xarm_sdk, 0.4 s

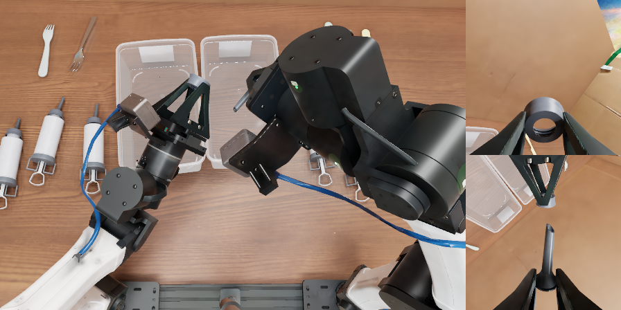R 262 -20 462, 67 39 -63, 20 73 65, 19. L 310 66 353, 85 -44 30, -53 -64 56, 32. Camera 22 35 892, 32 -4 -95, -1 -100 4
right.set_servo_cartesian([261.6, -19.6, 461.6, 134.1, 24.4, 142.0])
right.set_gripper_position(169)
left.set_servo_cartesian([310.4, 66.2, 352.6, 61.9, -50.5, 85.1])
left.set_gripper_position(288)

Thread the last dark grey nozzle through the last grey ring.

right.set_servo_cartesian([250.5, -24.6, 468.2, 132.0, 25.7, 140.0])
right.set_gripper_position(103)
left.set_servo_cartesian([256.9, 44.2, 390.5, 27.2, -54.1, 105.5])
left.set_gripper_position(222)
